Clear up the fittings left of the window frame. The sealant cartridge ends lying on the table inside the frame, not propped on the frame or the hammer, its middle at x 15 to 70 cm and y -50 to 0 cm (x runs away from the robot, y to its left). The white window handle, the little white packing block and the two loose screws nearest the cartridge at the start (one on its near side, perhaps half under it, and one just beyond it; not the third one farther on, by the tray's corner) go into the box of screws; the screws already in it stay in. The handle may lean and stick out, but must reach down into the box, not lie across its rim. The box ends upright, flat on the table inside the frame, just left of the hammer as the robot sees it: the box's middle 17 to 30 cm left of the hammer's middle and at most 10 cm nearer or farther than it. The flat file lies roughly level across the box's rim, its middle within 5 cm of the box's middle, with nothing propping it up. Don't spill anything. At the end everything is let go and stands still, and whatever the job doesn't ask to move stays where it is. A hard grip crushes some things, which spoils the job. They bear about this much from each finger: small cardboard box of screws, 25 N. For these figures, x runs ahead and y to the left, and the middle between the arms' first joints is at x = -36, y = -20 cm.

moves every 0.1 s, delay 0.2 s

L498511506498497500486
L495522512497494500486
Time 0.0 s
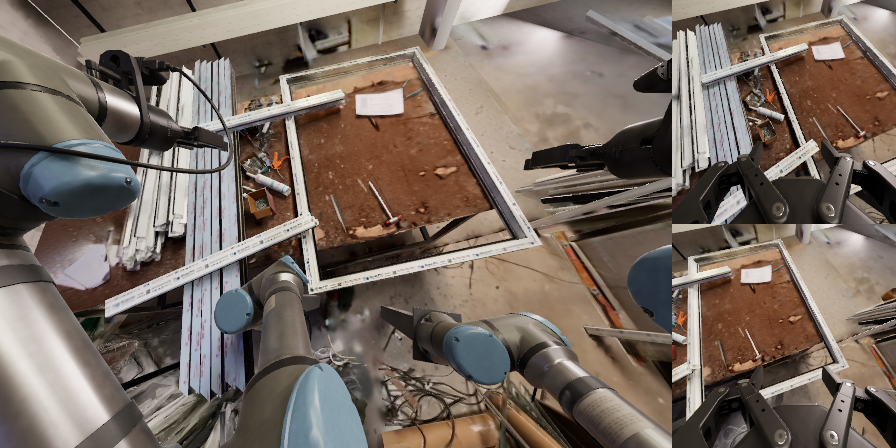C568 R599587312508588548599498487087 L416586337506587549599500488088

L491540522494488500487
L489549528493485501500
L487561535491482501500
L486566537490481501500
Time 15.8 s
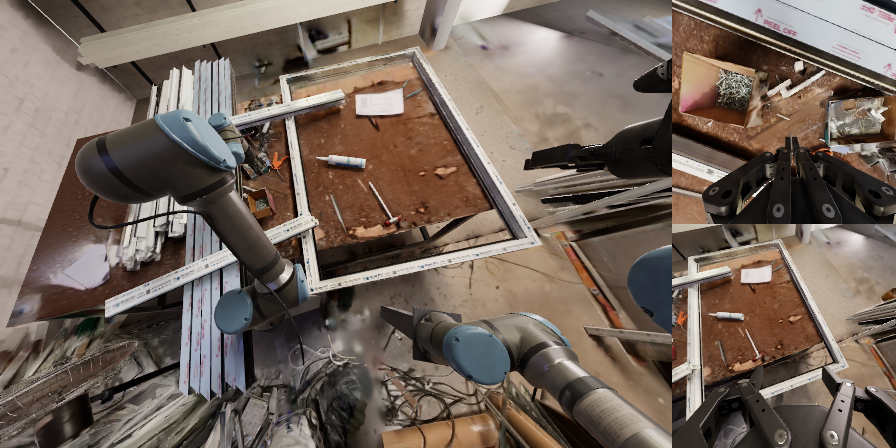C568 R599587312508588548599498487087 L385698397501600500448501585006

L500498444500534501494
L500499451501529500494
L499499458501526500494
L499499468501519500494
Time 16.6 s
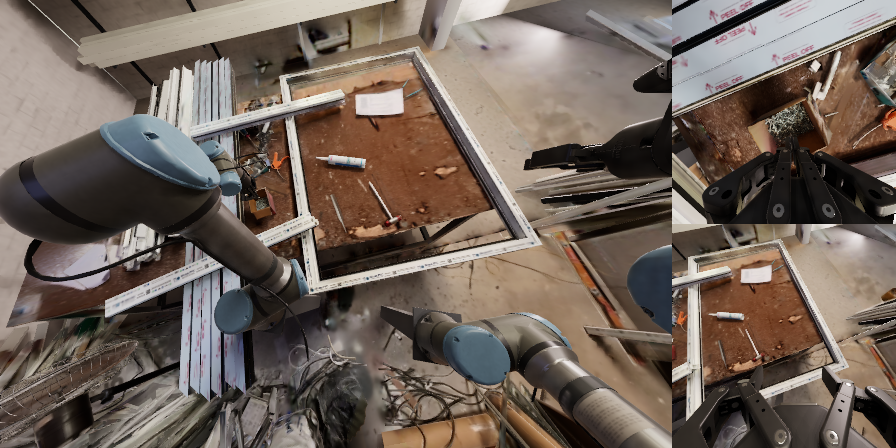C568 R599587312508588548599498487087 L386697364501600499514500599006

hold
hold
hold
L499511503
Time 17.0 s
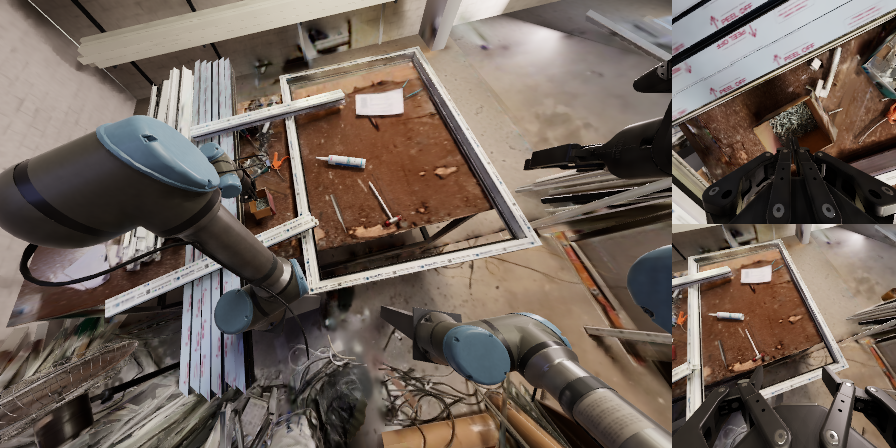C568 R599587312508588548599498487087 L386697362500600499518501598006

L499524505
L500538504
L501541502
L501533500
L501523500
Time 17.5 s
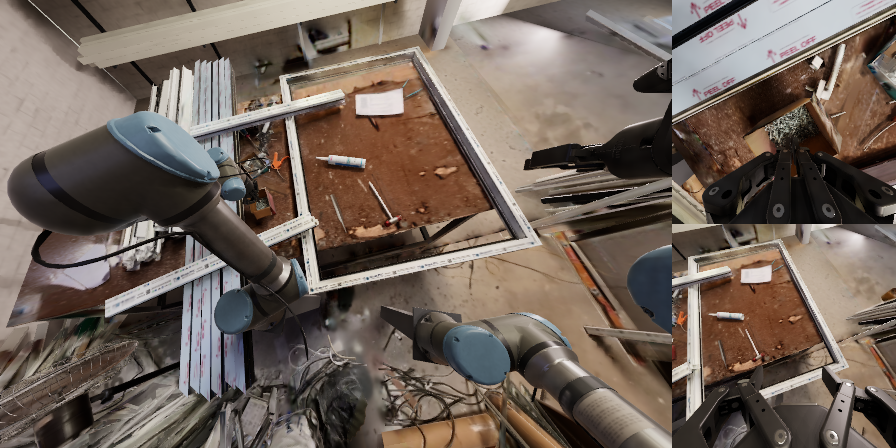C568 R599587312508588548599498487087 L385706364500600500518500598006

L501510499500500499514
L501505499500500499509
L501500499500500500509
hold
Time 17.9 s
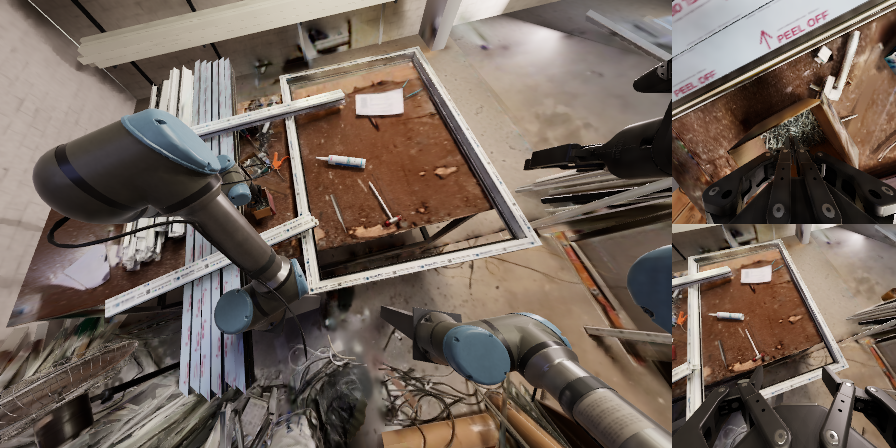C568 R599587312508588548599498487087 L385713364500600500518500598011

hold
hold
hold
hold
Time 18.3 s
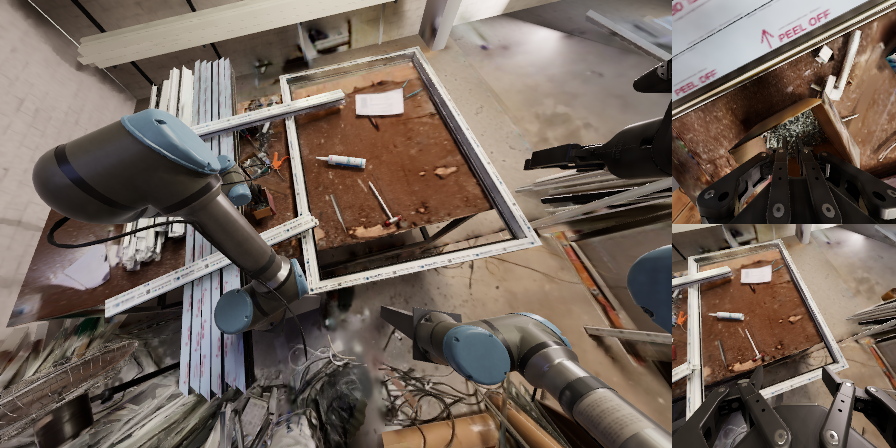C568 R599587312508588548599498487087 L385713364500600500518500598015

hold
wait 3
L500488500
L500475500
L500458506499505499500
